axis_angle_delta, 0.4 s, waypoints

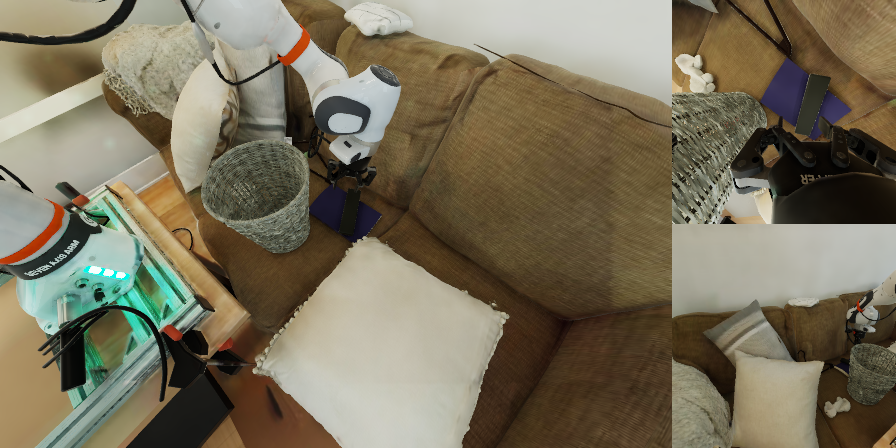R 552 -202 124, -21 20 -96, 59 -75 -29, 67. Camera 222 -531 719, 31 39 -87, 65 -75 -10

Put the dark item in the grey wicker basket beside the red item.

position: 0.0 -3.3 -0.2; rotation: -0.19 -0.24 -0.95 10.5; gripper: 7.1
